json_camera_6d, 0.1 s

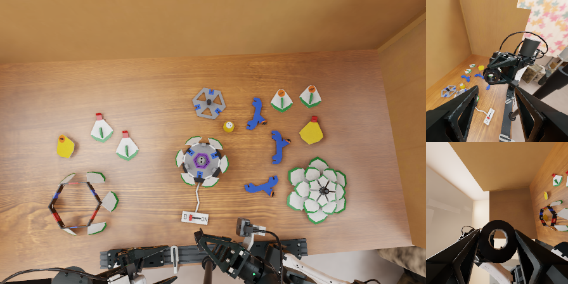R -17 225 672, -83 -56 -5, -17 17 97, 55. L -98 256 616, 91 -23 35, 31 93 -18, 60. Camera 1115, 1 -12 -99
{"right": {"position": [-0.017, 0.225, 0.672], "rotation": [0.537, -0.811, 0.233, -0.170, 0.166, 0.971], "gripper": 0.055}, "left": {"position": [-0.098, 0.256, 0.616], "rotation": [0.290, -0.268, -0.919, 0.308, 0.935, -0.176], "gripper": 0.060}}

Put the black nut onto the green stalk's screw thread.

{"right": {"position": [-0.018, 0.227, 0.643], "rotation": [0.508, -0.797, 0.325, -0.283, 0.202, 0.938], "gripper": 0.014}, "left": {"position": [-0.090, 0.241, 0.614], "rotation": [0.278, -0.380, -0.882, 0.375, 0.888, -0.265], "gripper": 0.060}}
